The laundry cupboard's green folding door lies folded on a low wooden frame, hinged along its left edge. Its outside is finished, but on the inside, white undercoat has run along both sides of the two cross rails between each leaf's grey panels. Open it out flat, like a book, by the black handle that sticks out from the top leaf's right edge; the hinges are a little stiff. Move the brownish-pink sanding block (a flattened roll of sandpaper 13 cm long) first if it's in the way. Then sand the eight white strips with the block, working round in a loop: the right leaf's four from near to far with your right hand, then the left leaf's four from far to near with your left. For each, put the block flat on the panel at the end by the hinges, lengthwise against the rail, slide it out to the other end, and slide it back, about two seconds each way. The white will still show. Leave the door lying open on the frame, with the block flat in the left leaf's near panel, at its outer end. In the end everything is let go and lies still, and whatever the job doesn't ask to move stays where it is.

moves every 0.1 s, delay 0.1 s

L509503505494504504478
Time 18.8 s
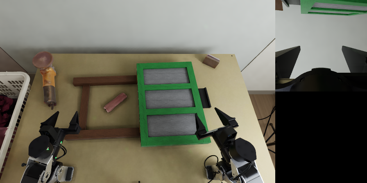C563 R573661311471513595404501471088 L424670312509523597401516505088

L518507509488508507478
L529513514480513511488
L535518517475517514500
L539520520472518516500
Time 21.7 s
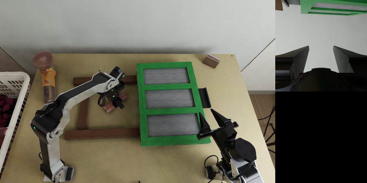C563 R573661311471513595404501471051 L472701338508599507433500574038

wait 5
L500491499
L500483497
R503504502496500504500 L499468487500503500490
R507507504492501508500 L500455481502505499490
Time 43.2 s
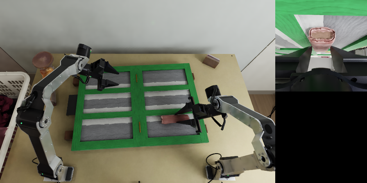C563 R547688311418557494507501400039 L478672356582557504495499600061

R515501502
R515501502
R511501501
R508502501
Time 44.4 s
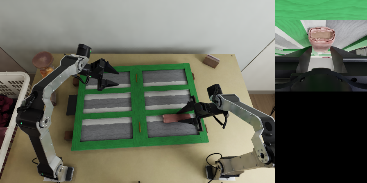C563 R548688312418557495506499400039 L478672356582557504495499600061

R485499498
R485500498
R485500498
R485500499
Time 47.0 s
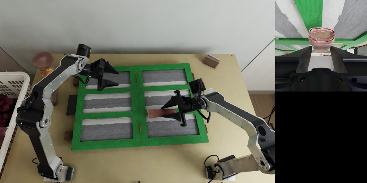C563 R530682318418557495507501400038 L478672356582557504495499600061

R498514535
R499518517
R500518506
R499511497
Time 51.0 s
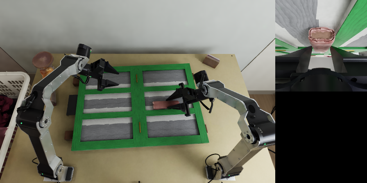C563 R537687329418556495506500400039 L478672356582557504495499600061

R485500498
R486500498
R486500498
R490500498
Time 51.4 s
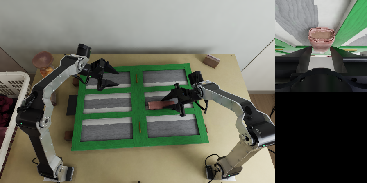C563 R531687329418557495506500400038 L478672356582557504495499600061

R493500499
R497495500
R499490501
R500486501
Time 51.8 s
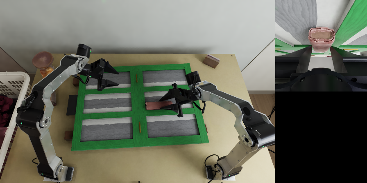C563 R529687328418557494507500400039 L478672356582557504495499600061

R500484502
R500489502
R500495501
hold
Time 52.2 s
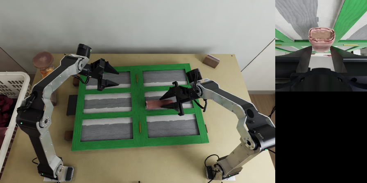C563 R529683328418557494506500400038 L478672356582557504495499600061

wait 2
R500499506
R500499513
R500500527
R501502536
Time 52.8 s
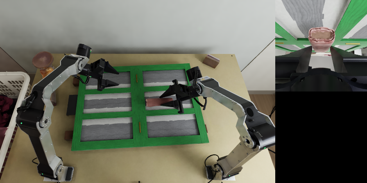C563 R529682332418557495507500400038 L478672356582557504495499600061

R500509532
R499516523
R499518511
R500516505
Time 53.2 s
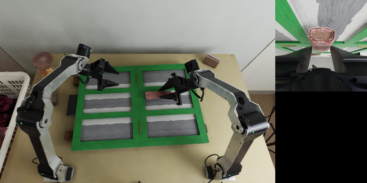C563 R529685341418557495506500400038 L478672356582557504495499600061

R500510503
R499505504
R500502503
R502502501
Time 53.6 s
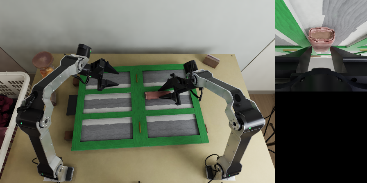C563 R528688343418557495506500400038 L478672356582557504495499600061

R508502500
R513502500
R516502500
R516502500
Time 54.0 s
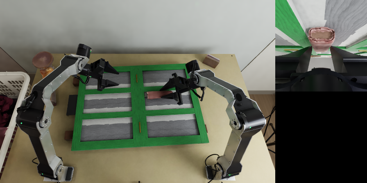C563 R531688343418557495507501400039 L478672356582557504495499600061

R516502501
R516502501
R515502502
R515502502
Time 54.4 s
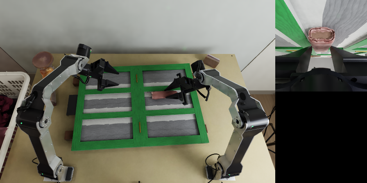C563 R537688343418557495507501400038 L478672356582557504495499600061

R515502502
R516501502
R516501501
R516501502
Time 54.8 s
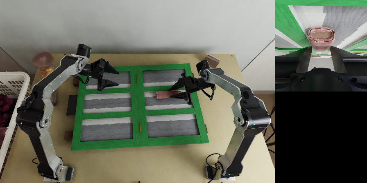C563 R543688344418557495507500400038 L478672356582557504495499600061

R515502502
R515502502
R515502501
R515501501
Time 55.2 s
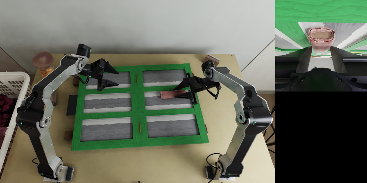C563 R549688344418557495507501400038 L478672356582557504495499600061

R511501501
R507502501
R501502501
R498501502
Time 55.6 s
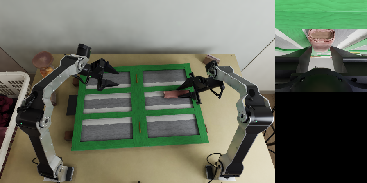C563 R552688344418557495507500400038 L478672356582557504495499600061

R492500501
R488501500
R484502498
R485500498
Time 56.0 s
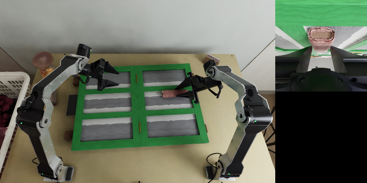C563 R550688345418557495506500400038 L478672356582557504495499600061

R484500498
R484500498
R484500498
R485500498
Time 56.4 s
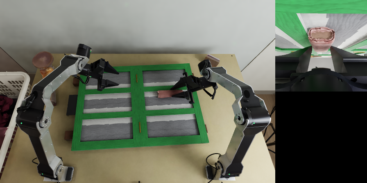C563 R544688345418557495506500400038 L478672356582557504495499600061

R485500498
R485501499
R485501499
R485500498
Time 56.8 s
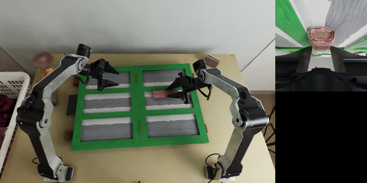C563 R538687344418557495506500400038 L478672356582557504495499600061

R485500498
R484500498
R485500499
R486500499
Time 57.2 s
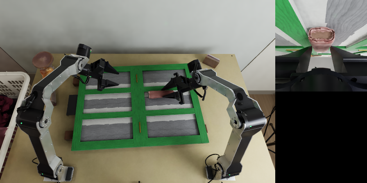C563 R532687344418556495506500400038 L478672356582557504495499600061

R490500499
R493501499
R497496499
R499490500
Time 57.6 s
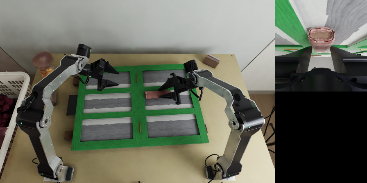C563 R528687343418557495507500400038 L478672356582557504495499600061

R500486500
R500485501
R500489501
R500495501
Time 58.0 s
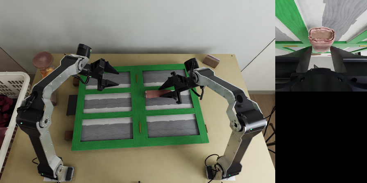C563 R528684343418557494506500400038 L478672356582557504495499600061

hold
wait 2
R499500509
R499500518
R498501534
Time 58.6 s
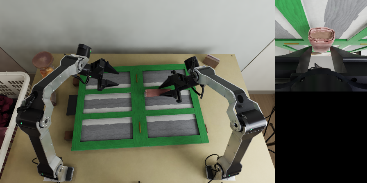C563 R528682345418557495506500400038 L478672356582557504495499600061

R499503545
R499510544
R499516536
R499520518
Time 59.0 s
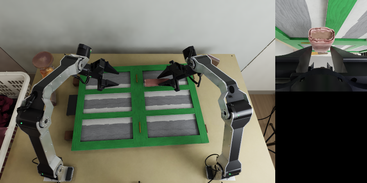C563 R527682360418557495506501400038 L478672356582557504495499600061

R499520506
R499513497
R499506494
R500501496
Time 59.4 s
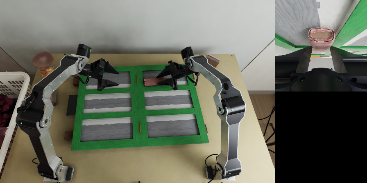C563 R527688362418557495506500400038 L478672356582557504495499600061

R502501497
R507501498
R512501498
R516501499
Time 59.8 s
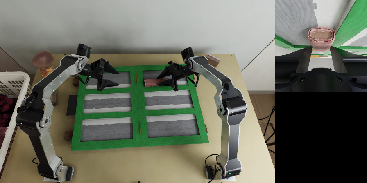C563 R528688362418557495507501400038 L478672356582557504495499600061

R517501500
R516501500
R516501500
R516502500
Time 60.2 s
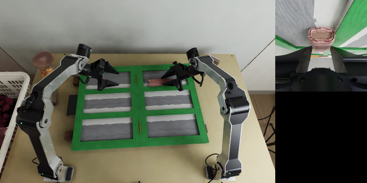C563 R534688362418557495507501400039 L478672356582557504495499600061

R516503499
R516503499
R517503500
R517503500
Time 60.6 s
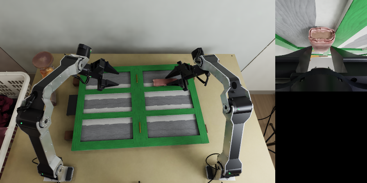C563 R540687362418557495507502400039 L478672356582557504495499600061

R516503500
R516503500
R516503500
R516503500
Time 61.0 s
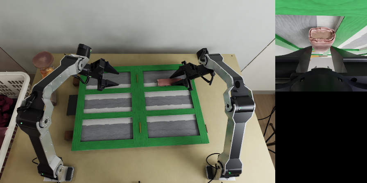C563 R546687362418557495507501400039 L478672356582557504495499600061

R516503501
R512503501
R508503500
R501502500
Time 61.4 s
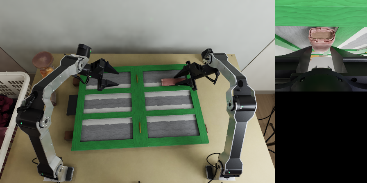C563 R551687362418557495506500400039 L478672356582557504495499600061

R498501501
R492501500
R488502499
R484502498
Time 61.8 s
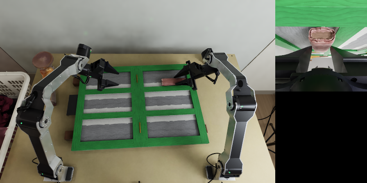C563 R550687363418557495506500400039 L478672356582557504495499600061

R484501498
R484500498
R484500498
R484500498
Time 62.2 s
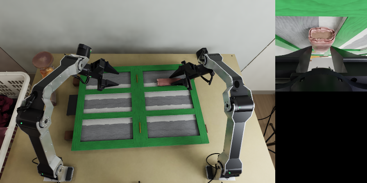C563 R544688363418557495506500400039 L478672356582557504495499600061

R484500498
R485500498
R485500498
R485501498
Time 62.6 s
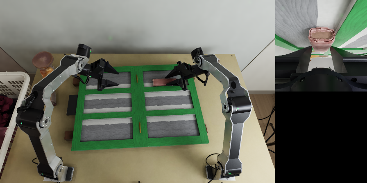C563 R538688362418557495506500400039 L478672356582557504495499600061

R484501499
R484501498
R484500498
R485500498
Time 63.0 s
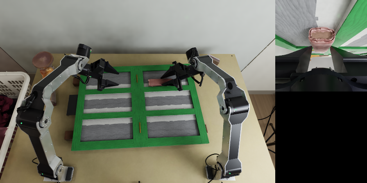C563 R532688362418557495506500400039 L478672356582557504495499600061

R485500499
R489500499
R493499499
R497499500
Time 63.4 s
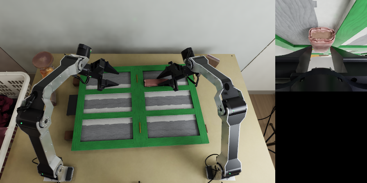C563 R527687361418557495507500400039 L478672356582557504495499600061

hold
hold
hold
R499500500500500500523 L513502502
R499500500500500500523 L525504504
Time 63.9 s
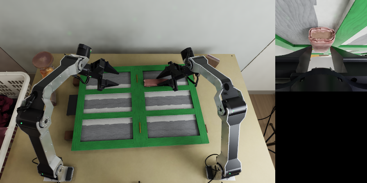C563 R527687361418557495507500400040 L478672356582557505495499600061

R505493500500500500519 L546508504
R510486500 L559510506
R527474500500500497500 L567512506
R543465501501501494500 L568513506
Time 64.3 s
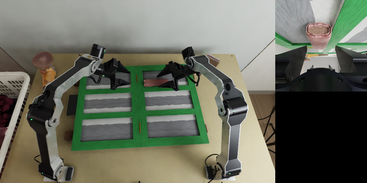C563 R528686360418557494507499400060 L492674358582557505493500600061

R553462502501502491500 L568514506500501500500
R555464500502502489500 L568515506
R543473500501501491500 L553522504
R531480500501501494500 L537528502
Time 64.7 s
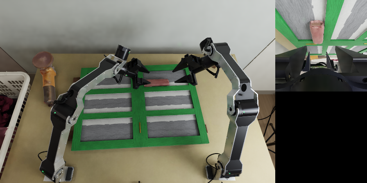C563 R548671360426567495506499400060 L519677361582557505494499600061

R515491501501500497500 L519530501
R506498500 L510528501
R502501500 L505516501
R501502500 L502507500
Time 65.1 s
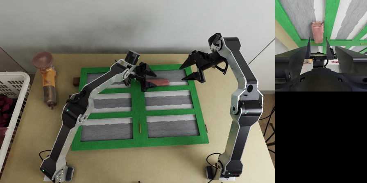C563 R553667360428570496506500400060 L527687362582557504495500600061

R501502500 L502501499
R502502500 L502499499
R501502499 L502499499
R501502500 L502499499
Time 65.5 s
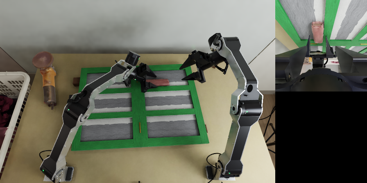C563 R554667360429570496506500400060 L527688362582558504495500600061

hold
hold
hold
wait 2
L500500500500500500460
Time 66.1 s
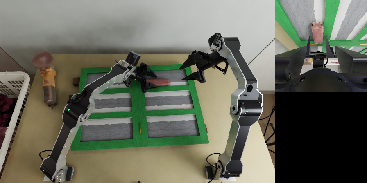C563 R554667360429570496506500400060 L527688362582557504495500600061

L500500500501500500460
L500500500500500500460
L500500500500500500462
L500501500500500500462
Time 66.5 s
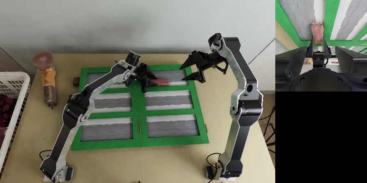C563 R554667360429570496506500400060 L527688362582557505495500600038

L500501500500500500462
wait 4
L500491500
L500482500
L479480499
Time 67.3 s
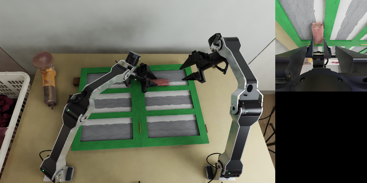C563 R554667360429570496506500400060 L527688362581558504494500600038

L460478500
L439483499
L427489503
L424493501
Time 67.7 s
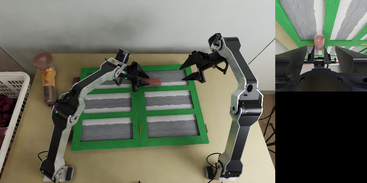C563 R554667360429570496506500400060 L513683360581558503496499600038

L426494500
L431495500
L435496500
L452497500
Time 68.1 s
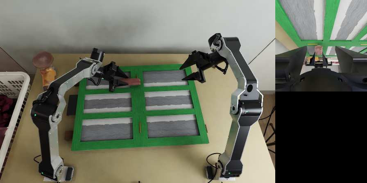C563 R554667360429570496506500400060 L486683360581558504496499600038

L466497501
L483497500
L494496500
L498496500
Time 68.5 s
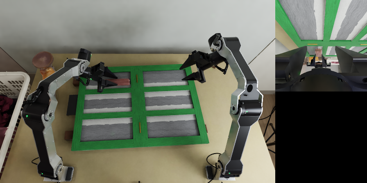C563 R554667360429570496506500400060 L475683360581559505494500600038

L498497500
L498497500
L498496501
L498497501
hold
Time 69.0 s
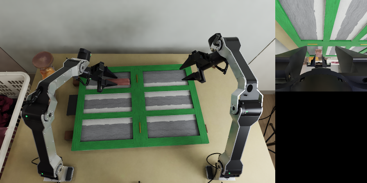C563 R554667360429570496506500400060 L475683359581558505494500600038

hold
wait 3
L500507501
L499514501
L500518501
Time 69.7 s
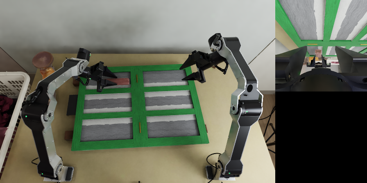C563 R554667360429570496506500400060 L474683360582558505494499600038

L500521499
L501514497
L502508494
L501505495
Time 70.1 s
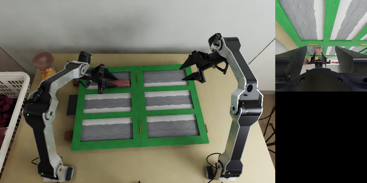C563 R554667360429570496506500400060 L474688360582557506495498600038

L499504496
L493504496
L489505496
L484505496
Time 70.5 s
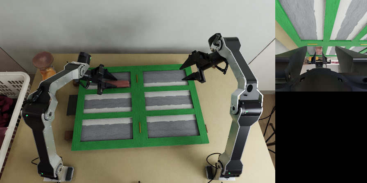C563 R554667360429570496506500400060 L473688359582557505495497600038

L482505498
L482504499
L483504499
L483504499
